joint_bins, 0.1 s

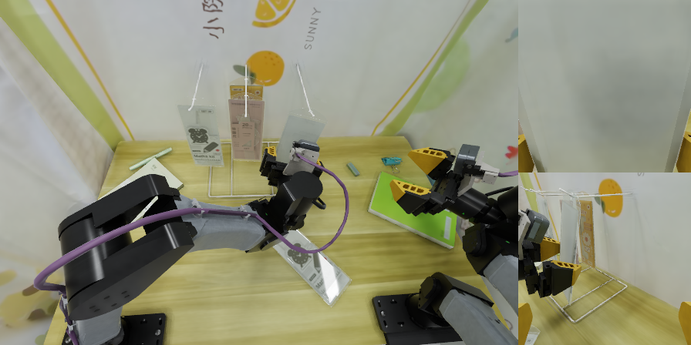R joints -29 44 13 30 -74 0, 243 -282 230, 70 71 0, 71 -70 -1, 93. L joints -64 117 64 42 -52 1, 340 -67 166, 98 -19 -12, -20 -96 -16, 84. Camera -13 54 620, 56 -7 -83, -7 -100 3

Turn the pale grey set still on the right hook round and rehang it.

128 128 128 128 128 128 255 127 125 126 128 128 128 180
